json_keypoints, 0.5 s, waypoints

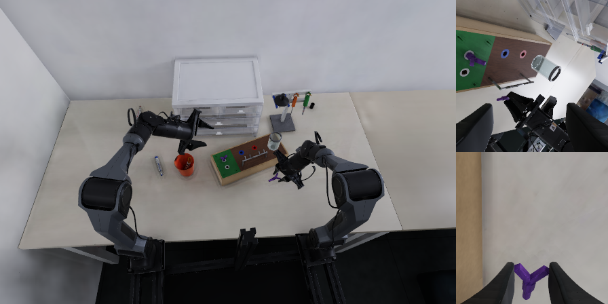R 258 -202 58, 5 31 -95, -85 -49 -20, 27. L 346 75 232, 20 -76 -61, 57 -42 71, 60. Camera -159 30 990, 50 -3 -87, -5 -100 1
{"right": {"points": [251.9, -238.8, 172.1, 278.1, -190.5, 62.8, 238.1, -213.6, 53.2]}, "left": {"points": [321.7, 166.7, 305.9, 368.5, 58.2, 260.7, 323.2, 91.8, 204.0]}}

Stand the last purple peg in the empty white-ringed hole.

{"right": {"points": [190.8, -192.6, 198.7, 249.1, -132.4, 110.2, 231.7, -163.9, 87.6]}, "left": {"points": [321.8, 166.7, 306.0, 368.4, 58.2, 260.6, 323.3, 91.8, 204.1]}}
